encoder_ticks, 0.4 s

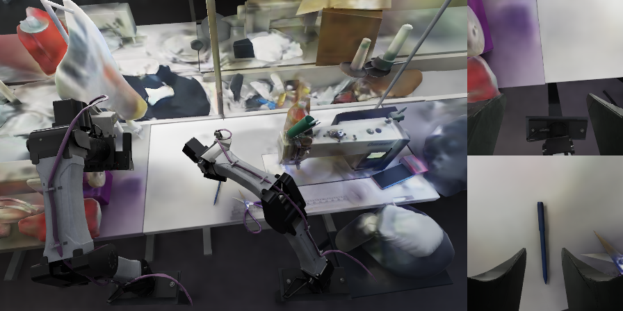R joints 48 129 115 -61 29 59, 366 39 90, 51 -15 -85, -27 -96 1, 38. L joints 12 86 110 -86 6 9, 280 326 306, 48 0 -88, 2 -100 1, 87. Camera -89 -13 901, 56 -1 -83, -2 -100 -1
2591,3510,3351,1358,2376,2723,38,2183,3025,3304,1067,2115,2152,87

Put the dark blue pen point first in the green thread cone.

2548,3605,3490,1263,2270,2692,38,2183,3025,3304,1067,2115,2152,87
